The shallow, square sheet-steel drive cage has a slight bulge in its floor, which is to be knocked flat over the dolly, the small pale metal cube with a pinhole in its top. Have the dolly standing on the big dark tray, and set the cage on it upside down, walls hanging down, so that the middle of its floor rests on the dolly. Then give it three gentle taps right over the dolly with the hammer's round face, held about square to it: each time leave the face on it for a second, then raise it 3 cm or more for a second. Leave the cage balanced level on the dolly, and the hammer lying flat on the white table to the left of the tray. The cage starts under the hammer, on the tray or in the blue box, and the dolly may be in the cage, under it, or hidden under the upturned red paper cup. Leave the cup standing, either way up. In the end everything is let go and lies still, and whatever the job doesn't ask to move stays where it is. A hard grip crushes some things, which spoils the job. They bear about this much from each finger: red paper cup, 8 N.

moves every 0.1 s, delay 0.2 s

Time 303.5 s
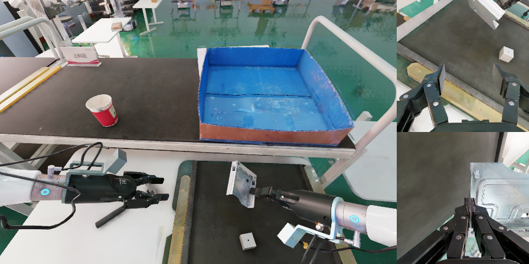C546 R542642321442560555433426509002e614561216 L475623314586547519538464415063e395561247

R515506482506513514499 L534492488485496488500
R511506482505512515499 L534492488485496488500e506512497
R507504482506512516499 L533493489486496488500e506513497
R505501486507512515499 L532494489484496489500
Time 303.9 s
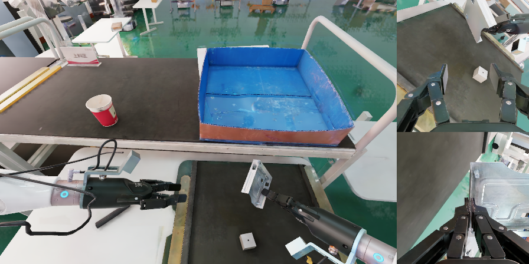C546 R550640318444541572449414509002e610573197 L489619310592535515534441427057e399566247

R504499487506512516499 L533494488485497489500
R503496488507512516499 L534493489486496488494
R504495490508512515499 L534492489485496488494
R502494490508511516499 L533492489485496489494
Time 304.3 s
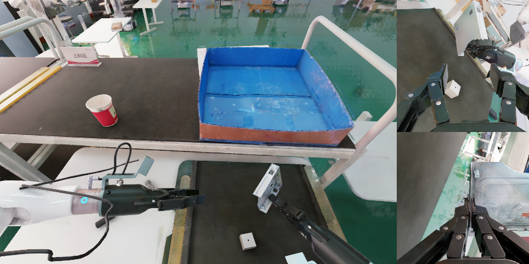C546 R555638314452521585468406505002e598587184 L503616305596522515527422444055e402573244

R503492491508511516499 L533491490485496488500
R503490493509512516499 L533493489485496488500
R502489494509512515499 L533493489485496488500
R499492497506507510499 L532492490486496489500
